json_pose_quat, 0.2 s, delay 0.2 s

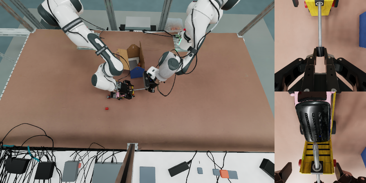R 557 -1 93, -6 63 -78, -99 -11 -1, 88. L 533 111 110, 5 -32 -95, -99 -12 -1, 20. Camera 839 28 932, -32 0 -95, -2 100 1
{"right": {"position": [0.557, -0.001, 0.093], "rotation": [0.227, -0.705, 0.626, 0.246], "gripper": 0.088}, "left": {"position": [0.533, 0.111, 0.110], "rotation": [0.105, 0.740, -0.653, 0.124], "gripper": 0.020}}

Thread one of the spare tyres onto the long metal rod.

{"right": {"position": [0.547, -0.034, 0.162], "rotation": [0.197, -0.713, 0.633, 0.229]}, "left": {"position": [0.537, 0.096, 0.102], "rotation": [0.113, 0.742, -0.650, 0.119], "gripper": 0.000}}
